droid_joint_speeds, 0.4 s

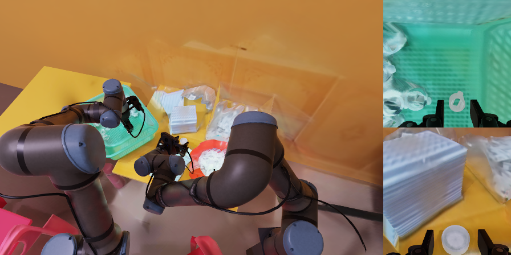R joints -18 -126 -104 -64 37 120, 495 -2 28, 67 -51 -53, -61 -80 0, 55. L joints -88 -114 -106 -50 91 56, 576 272 36, 0 0 -100, -82 -57 0, 34. Camera -92 -25 1046, 55 -2 -84, -4 -100 0

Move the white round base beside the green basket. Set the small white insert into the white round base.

[-0.03, -0.02, -0.01, 0.07, -0.01, -0.04, 0.38, 0.00, -0.04, -0.02, 0.06, 0.00, 0.00, 0.61]
